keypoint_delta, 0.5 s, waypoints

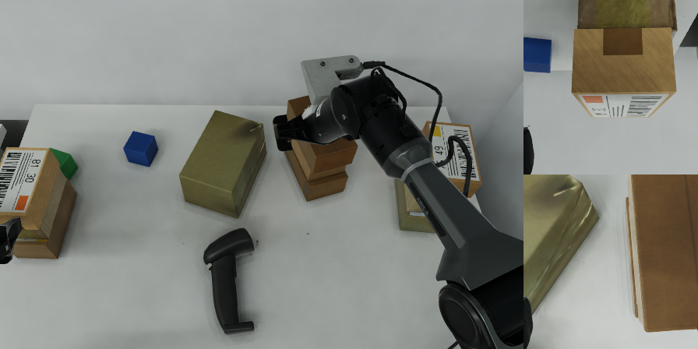R 93 567 458, -17 87 46, 97 6 25, 93. L -396 578 286, 4 61 79, -100 3 2, 93. Camera 779, 2 83 55, 100 -3 0

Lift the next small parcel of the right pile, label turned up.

R530509539504507494510494507 L494498502486497497495504502
